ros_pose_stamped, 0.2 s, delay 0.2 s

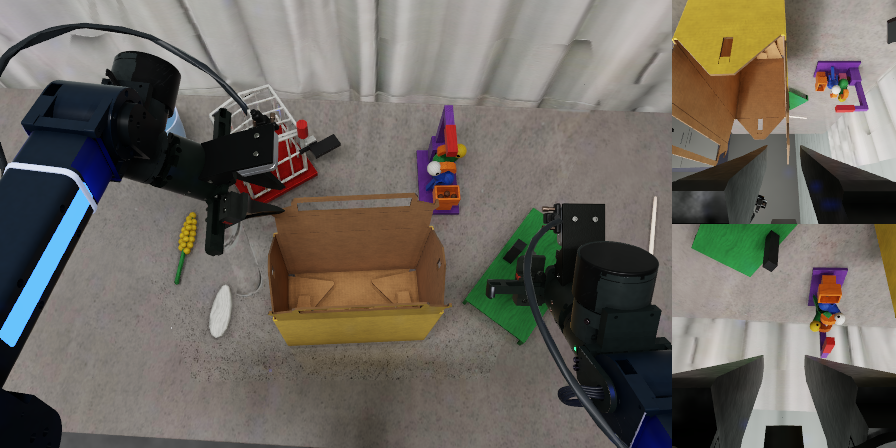R 355 -247 254, 71 -4 -70, 2 100 -4, 30. L 407 85 314, 5 -71 -70, 100 4 3, 29. Camera 138 -3 873, 39 2 -92, 2 -100 -2
right_pose: {position: {x: 0.3546, y: -0.2474, z: 0.2544}, orientation: {x: 0.003, y: 0.922, z: -0.022, w: 0.386}}
right_gripper: {position: 0.0300}
left_pose: {position: {x: 0.4066, y: 0.0848, z: 0.3136}, orientation: {x: 0.645, y: 0.660, z: -0.257, w: 0.286}}
left_gripper: {position: 0.0289}

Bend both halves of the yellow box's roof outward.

right_pose: {position: {x: 0.3303, y: -0.2259, z: 0.2946}, orientation: {x: -0.159, y: 0.904, z: 0.028, w: 0.395}}
right_gripper: {position: 0.0291}
left_pose: {position: {x: 0.4111, y: 0.0755, z: 0.3147}, orientation: {x: 0.636, y: 0.669, z: -0.260, w: 0.283}}
left_gripper: {position: 0.0292}
